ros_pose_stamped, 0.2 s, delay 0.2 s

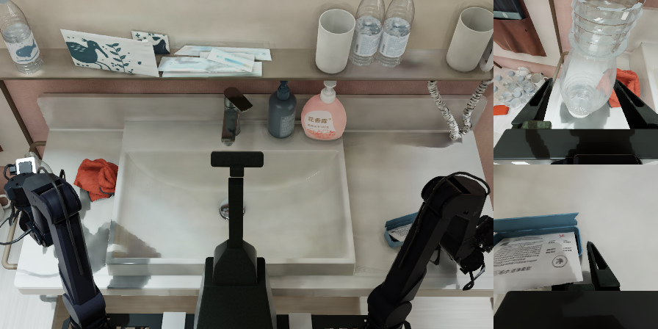R 233 -491 36, 76 14 -63, 19 -98 1, 21. L 313 482 139, 89 19 -42, 20 -98 -1, 91. Camera -498 -22 1404, 56 0 -83, 0 -100 0
right_pose: {position: {x: 0.2332, y: -0.4911, z: 0.0361}, orientation: {x: -0.898, y: -0.090, z: -0.430, w: 0.037}}
right_gripper: {position: 0.0207}
left_pose: {position: {x: 0.3126, y: 0.4819, z: 0.1391}, orientation: {x: -0.839, y: -0.081, z: -0.534, w: 0.059}}
left_gripper: {position: 0.0913}

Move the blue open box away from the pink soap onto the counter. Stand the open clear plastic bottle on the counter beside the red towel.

right_pose: {position: {x: 0.2148, y: -0.4946, z: 0.0507}, orientation: {x: -0.900, y: -0.086, z: -0.426, w: 0.039}}
right_gripper: {position: 0.0217}
left_pose: {position: {x: 0.2932, y: 0.4778, z: 0.1583}, orientation: {x: -0.843, y: -0.088, z: -0.528, w: 0.056}}
left_gripper: {position: 0.0922}
